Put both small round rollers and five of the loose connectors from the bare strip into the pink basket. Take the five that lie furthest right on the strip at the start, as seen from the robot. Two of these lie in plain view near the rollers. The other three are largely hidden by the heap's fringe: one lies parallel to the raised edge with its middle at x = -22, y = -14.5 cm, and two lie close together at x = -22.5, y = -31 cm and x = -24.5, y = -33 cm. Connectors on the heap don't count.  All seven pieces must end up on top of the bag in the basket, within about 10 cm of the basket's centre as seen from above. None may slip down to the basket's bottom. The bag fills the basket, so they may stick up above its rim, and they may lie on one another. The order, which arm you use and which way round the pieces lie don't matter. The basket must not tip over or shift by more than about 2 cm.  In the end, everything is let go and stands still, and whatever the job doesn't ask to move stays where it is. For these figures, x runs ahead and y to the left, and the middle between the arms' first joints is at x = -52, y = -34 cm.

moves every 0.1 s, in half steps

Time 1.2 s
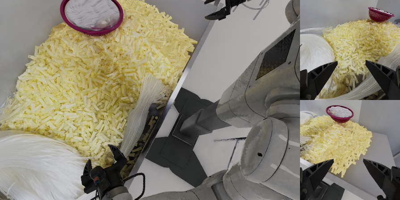C573 R572643409419558508509498600089e677575353 L455643243450560562579502561090e560631213

L498496505498502501500e498498496
L493486517495508504500e490494485
L484470536492516511500e479486470
L483458557488522517500e468476458
L488454577485530519500e459468447
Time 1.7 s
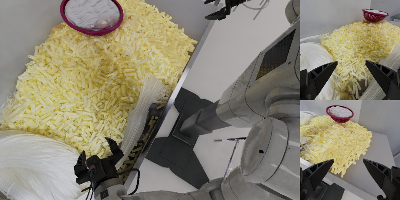C573 R572643409419558508509498600089e677575353 L452636253453560565585513551090e555627207

L500460591482538518500e450456438
L513468600479542517500e443444432
L531482605476544514500e438432432
L552502603476544510500e437420435
L571522592476544505500e437410439
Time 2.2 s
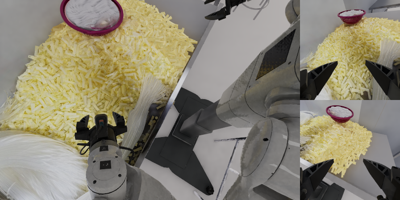C573 R572643409419558508509498600089e677575353 L459631279470566569595529514090e541611192

L589546573472544498500e438400446
L601566547470540492500e441392455
L603576519469534491500e445390464
L602582490469528486500e452388474
L599582465468520484500e459390484
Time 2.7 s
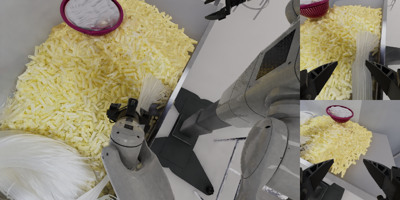C573 R572643409419558508509498600089e677575353 L482646287494581558596521481090e528588182

L589578446468514484500e465396492
L579570435470510484500e471406501
L564556431473506486500e478420504
L545536438479502493500e483432506
L526520452485500496500e489448505
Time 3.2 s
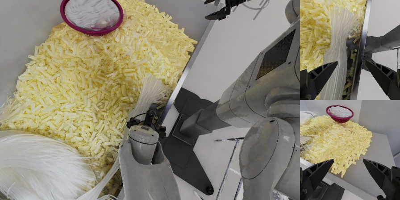C573 R572643409419558508509498600089e677575353 L500662272508593536596503472090e521566182

L518514469489502496500e492470506
L513510485494502496500e495488504
L509506496
L507504497
L503502496
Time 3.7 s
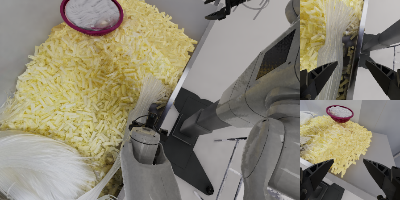C573 R572643409419558508509498600089e677575353 L502664269510594533596500471090e520562183

hold
hold
hold
L507502510497488499460
L512504521493476499460
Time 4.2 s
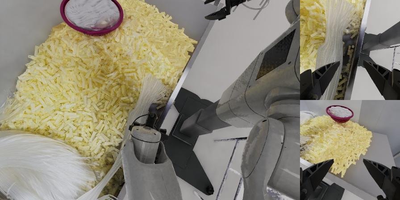C573 R572643409419558508509498600089e677575353 L503665268508595529597499477068e521566183

L530508548488454499460
L539508568495434498466
L528496567496460500479
L515502544479448502491e388472577
L518508551470426501500e377508609
